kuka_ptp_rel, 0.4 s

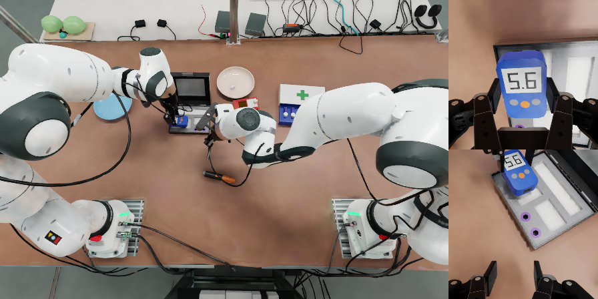R joints 54 34 5 -112 -26 174 26, 346 114 97, 24 40 -88, 84 -54 -2, 50. L joints -32 22 6 -125 -13 136 -100, 445 284 67, -21 -1 -98, 97 -13 -20, 56. Camera -11 32 940, 33 2 -95, -1 -100 -3

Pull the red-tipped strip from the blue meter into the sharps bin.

R: PTP_REL {A1 -0.42, A2 0.04, A3 0.39, A4 0.11, A5 -0.93, A6 -0.21, A7 0.83}
R: GRIP(50.5)
L: PTP_REL {A1 -0.03, A2 -0.16, A3 -0.01, A4 -0.46, A5 -0.01, A6 0.33, A7 0.01}
L: GRIP(13.7)
